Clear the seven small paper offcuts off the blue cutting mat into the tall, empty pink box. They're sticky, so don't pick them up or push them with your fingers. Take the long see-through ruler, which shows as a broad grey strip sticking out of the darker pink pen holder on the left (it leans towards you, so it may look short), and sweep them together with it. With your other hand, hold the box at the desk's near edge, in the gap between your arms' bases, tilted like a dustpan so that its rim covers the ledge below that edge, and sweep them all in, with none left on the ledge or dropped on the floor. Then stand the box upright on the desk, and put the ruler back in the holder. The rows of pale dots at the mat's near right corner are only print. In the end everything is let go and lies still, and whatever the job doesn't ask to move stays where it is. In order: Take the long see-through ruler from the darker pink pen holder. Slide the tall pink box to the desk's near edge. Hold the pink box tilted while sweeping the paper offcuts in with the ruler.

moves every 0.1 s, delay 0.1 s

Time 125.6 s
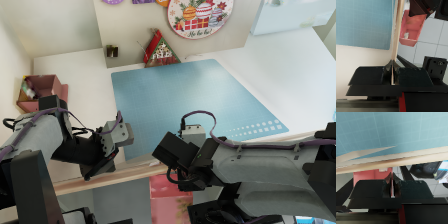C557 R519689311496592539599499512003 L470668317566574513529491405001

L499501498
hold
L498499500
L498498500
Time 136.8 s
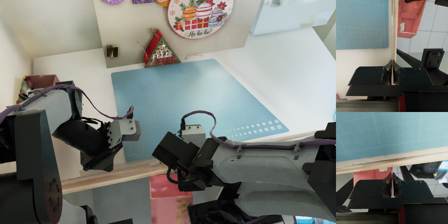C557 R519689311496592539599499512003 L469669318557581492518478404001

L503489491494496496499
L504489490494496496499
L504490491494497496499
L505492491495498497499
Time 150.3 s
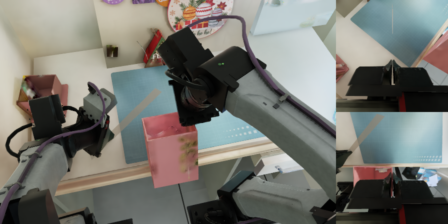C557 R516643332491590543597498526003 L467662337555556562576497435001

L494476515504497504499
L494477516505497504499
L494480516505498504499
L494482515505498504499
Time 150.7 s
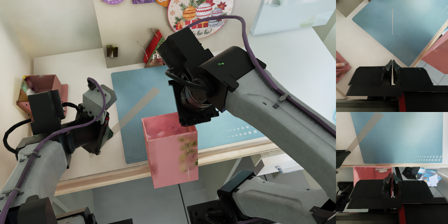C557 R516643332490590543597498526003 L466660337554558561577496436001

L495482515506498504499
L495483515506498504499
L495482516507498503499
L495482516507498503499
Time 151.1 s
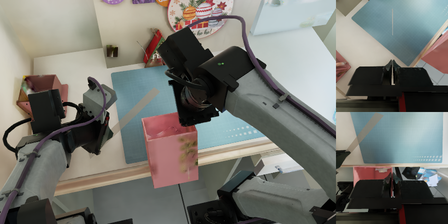C557 R516643332490590543597498526003 L466660337553559561577496437001

L495484515506498503499
L496488511505499502499
L497494507503499502499
L498497504
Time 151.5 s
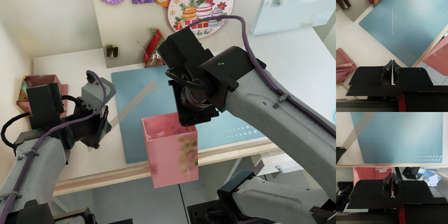C557 R516643332490590543597498526003 L465656340551558564578499438001

L499497504
L499497504
L500498503
L500498502
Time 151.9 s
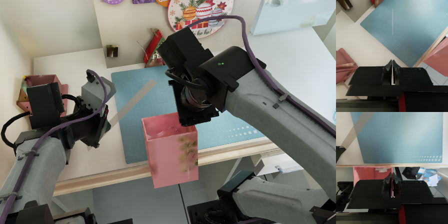C557 R516643332490590543597498526003 L465656341550558564578501438001

hold
hold
hold
R509496508503499501498 L493487499499495501499
R518491516505497502498 L485474497498490503499
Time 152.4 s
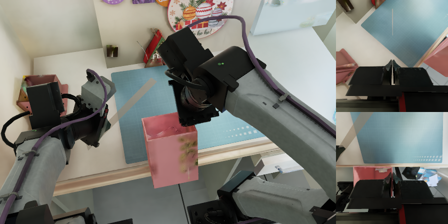C557 R516643332490590543596498526003 L465655341550557565579502438001

R525487524508495503498 L479464494495486504499
R517487519508494503498 L485480489492489502499
R513485521510490504498 L483489483487487500499
R513484524511489504498 L481494479484485500499
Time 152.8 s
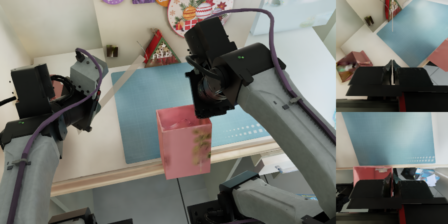C557 R524641336490589544597498525003 L461641344541555573583510446001

R520481531513490505498 L477483479485482501499
R512482525512490504498 L483487483488486501499
R511483526513489504498 L482488482488485501499
R514484528513488504498 L480490480486484501499
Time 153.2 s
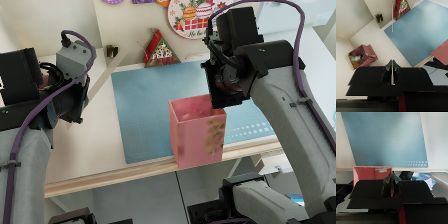C557 R531639341486586548596500528003 L455632343530559575589510456001

R523483533513490504498 L476482480486481502499
R527484538513489503498 L474478482486481502499
R526488539512488503498 L474483482484481502499
R527490539512487503498 L474489481482481501499
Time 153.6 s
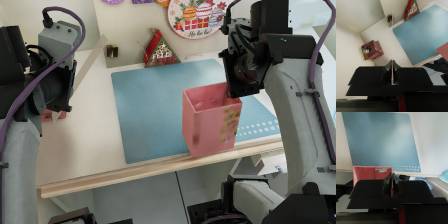C557 R541636349482583553595501531003 L450619341516562577594513470001

R528491538512487503498 L476498481480482502499
R529491539513488502498 L477504481479483502499
R529491539513488502498 L478508481478484502499
R519492530511490501498 L483511482481488501499
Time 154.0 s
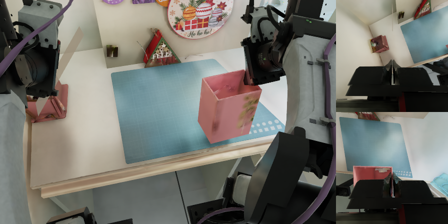C557 R552636358476580555593503536003 L443612341503569572598514483001

R521492530511490501498 L484514484481489502499
R524492530511491501498 L485516484479489502499
R532493534511492502498 L483515486477489503499
R524495527509493501498 L486515487481491502499
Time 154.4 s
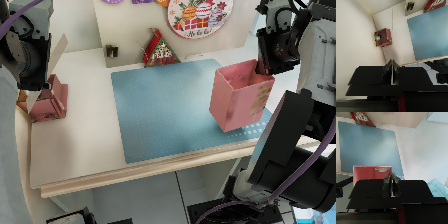C557 R560635366472577558591503541003 L438610340493577564598516491001

R523494527509493501498 L487515485480491503499
R524493528509492502498 L487515484479491503499
R532494531509493503498 L485513486477490504499
R523498522507494503498 L488514485480492503499
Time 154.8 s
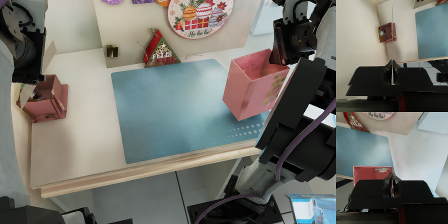C557 R570635374470573561590501544003 L435610341486583554598519497001

R520499519506494503498 L488515483479491503499
R521497521506493503498 L487513481478491503499
R529496527507493504498 L485512484477490503499
R522500519505494504498 L488513483479492503499
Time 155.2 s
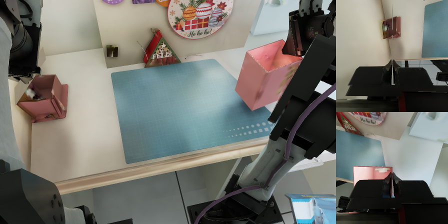C557 R580634382467570563588499547003 L431610342479588543598522502001

R516505513504494504498 L493514481482494501499
R511505511503494505498 L497513480486497501499
R513503513504495505498 L498511482488498500499
R514504512503496505498 L499511484489498500499
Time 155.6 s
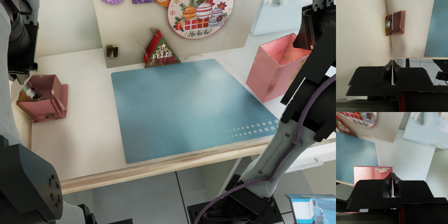C557 R588635388465568565587498550003 L429611341476590536597524504001

R507505506502496505498 L499511485489498500499
R502507502502497504498 L499510487490499499499
R498509500502497504498 L500508491492499499499
R498511499501498504498 L500505494495500499499
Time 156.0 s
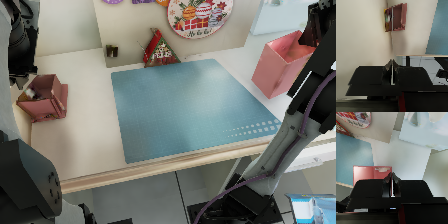C557 R592636391464567565586497551003 L429613339475592529597525504001

R499514499501498504498 L500501496
R500517499501498504498
R501519500501498505498
R501518501501498504498
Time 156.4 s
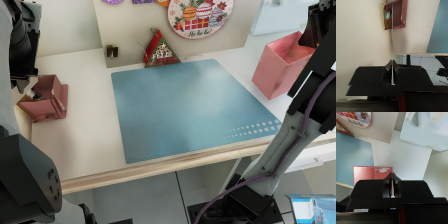C557 R592637391463567565586497552003 L429614338476593527597524503001

R500515501501498504498
R499512500502498504498
R499510500502499504498
R499511499501499504498
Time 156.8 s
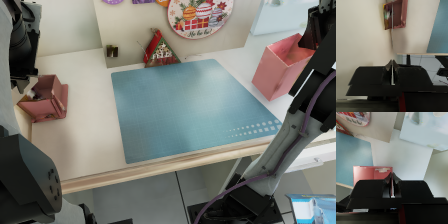C557 R592639391463567565585497552003 L429614338476593526597524503001

R498510499501499504498
R498508499501499503498
R499505500
R499502501
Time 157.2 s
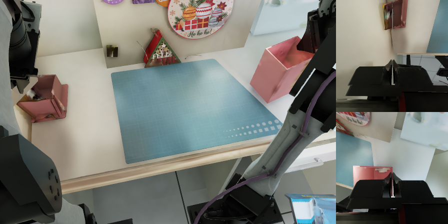C557 R592641391461565565585499552003 L429614338476593527597524503001

hold
hold
hold
hold
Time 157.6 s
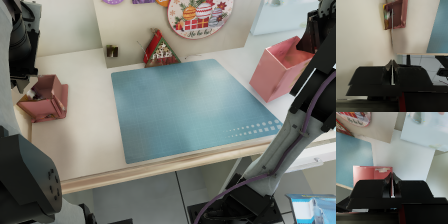C557 R592641391460564565585499553003 L429614338476593527597524503001

hold
L501510507495498499499
L501519513490496498499
L501527518486494497499
L503532517484493497499
R502503500 L503528513487493498499
